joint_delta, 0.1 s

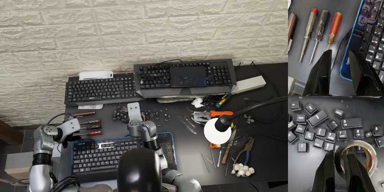R joints -72 26 -16 14 26 84 -52, 358 41 45, 60 6 -80, 11 -99 0, 10. L joints -61 99 -54 15 -44 7 -74, 273 280 91, 24 -47 -85, -93 -36 -6, 22. Camera -49 -10 1014, 48 1 -88, -2 -100 -2

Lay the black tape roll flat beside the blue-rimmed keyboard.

R394540508673509453519490 L494499506500497492499499
